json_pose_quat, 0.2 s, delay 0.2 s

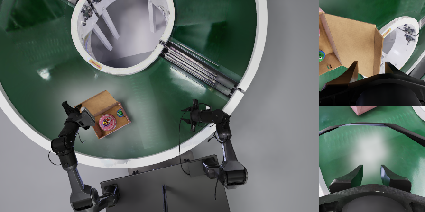R 341 -216 126, 23 63 -74, 94 -34 -1, 37. L 489 256 258, 62 -24 -75, 78 20 59, 44. Camera 380 -85 1189, 4 -2 -100, -26 -97 1
{"right": {"position": [0.341, -0.216, 0.126], "rotation": [0.209, -0.765, -0.534, -0.293], "gripper": 0.037}, "left": {"position": [0.489, 0.256, 0.258], "rotation": [0.333, 0.619, 0.700, 0.125], "gripper": 0.044}}

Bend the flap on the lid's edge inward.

{"right": {"position": [0.341, -0.216, 0.125], "rotation": [0.208, -0.765, -0.535, -0.293], "gripper": 0.038}, "left": {"position": [0.498, 0.263, 0.268], "rotation": [0.348, 0.612, 0.694, 0.152], "gripper": 0.045}}
